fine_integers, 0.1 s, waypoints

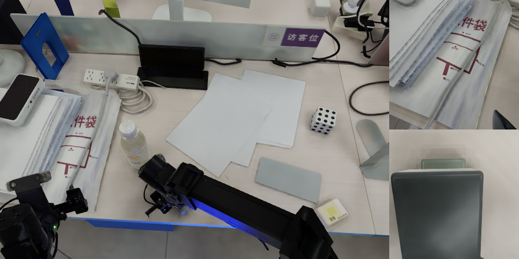R 288 133 24, 23 18 -96, 69 -72 3, 32. L 230 388 167, 77 28 -58, 35 -94 1, 87. Camera 43 53 842, 48 3 -88, 5 -100 0
28778,13289,2379,-28068,-11392,-4297,3190,23008,38755,16734,-26207,-4712,-13524,8656

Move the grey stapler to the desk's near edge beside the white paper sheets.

28601,13723,1532,-27921,-11245,-4131,1909,23087,38775,16773,-26162,-4655,-13511,8716
